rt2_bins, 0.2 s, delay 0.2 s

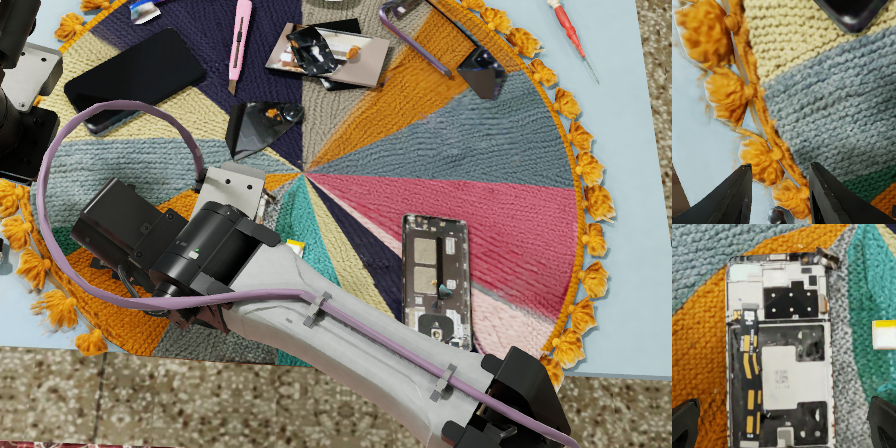R 312 -16 46, 46 -13 -88, -27 -96 0, 87. L 411 179 63, 18 -5 -98, -29 -96 -1, 29. Camera -1 -1 861, 39 -15 -91, -6 -99 14

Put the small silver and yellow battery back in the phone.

0 132 117 125 130 139 126 140 128 128 128 128 128 128 174
